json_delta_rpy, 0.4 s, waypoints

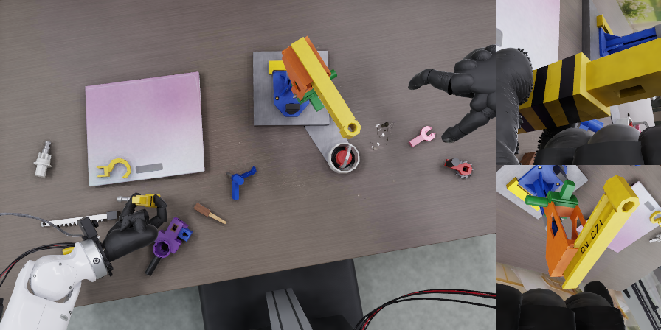R 448 -262 390, -40 67 -63, -92 -30 26, 73, tips -18 -97 203, -8 -192 200, -3 -123 118, 10 -123 107, 23 -120 99. L 398 258 88, 84 -23 -50, -19 -97 11, 23, tips -20 124 196, -20 157 194, -27 122 116, -12 121 111, 6 120 104. Camera 347 50 1167, 8 -1 -100, -16 -99 0

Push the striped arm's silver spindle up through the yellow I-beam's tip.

{"right": {"position": {"x": 1.8, "y": 3.1, "z": -5.2}, "rotation": {"roll": 0.5, "pitch": 3.1, "yaw": -1.9}, "grip": 0.80, "thumb": {"thumb_x": 0.8, "thumb_y": 0.1, "thumb_z": 0.0}, "index": {"index_x": 0.7, "index_y": 0.7, "index_z": 0.0}, "little": {"little_x": 0.1, "little_y": 0.0, "little_z": 0.1}}, "left": {"position": {"x": 0.1, "y": 1.2, "z": 6.1}, "rotation": {"roll": -0.1, "pitch": -0.1, "yaw": 0.0}, "grip": 0.00, "thumb": {"thumb_x": -0.4, "thumb_y": -0.4, "thumb_z": 0.2}, "index": {"index_x": -0.3, "index_y": 0.5, "index_z": 0.3}, "middle": {"middle_x": -0.1, "middle_y": 0.0, "middle_z": 0.0}}}
